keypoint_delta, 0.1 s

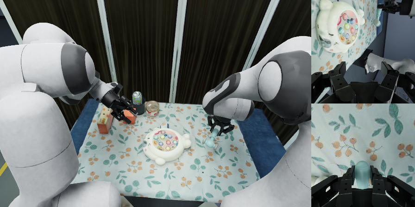R 321 728 577, -7 100 0, 84 6 -54, 28. L -106 617 567, 77 47 -44, 48 -87 -10, 68. Camera 822, 1 68 73, 100 -1 0

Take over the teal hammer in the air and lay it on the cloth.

R531507495535503475489497506 L501501500498504500502496499
